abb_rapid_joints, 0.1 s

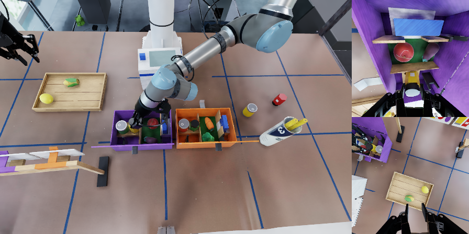R joints 61 -100 138 -102 127 19, 349 -508 296, 1 0 -100, 32 -95 1, 40. L joints -32 -153 -52 -141 -111 194, 536 -149 88, 15 -50 -85, 98 -2 18, 47. Camera 850 -8 793, -43 7 -90, 7 100 5
T_ROB_R: MoveAbsJ [61.4,-99.8,138.4,-102.3,126.7,19.4], vmax, fine, tool0;
T_ROB_R: g_MoveTo 40.1;
T_ROB_L: MoveAbsJ [-31.6,-153.0,-51.6,-141.1,-111.1,193.5], vmax, fine, tool0;
T_ROB_L: g_MoveTo 47.3;

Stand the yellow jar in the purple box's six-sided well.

T_ROB_R: g_MoveTo 40.2;
T_ROB_L: MoveAbsJ [-32.2,-154.8,-47.6,-142.6,-114.7,192.1], vmax, fine, tool0;
T_ROB_L: g_MoveTo 7.1;
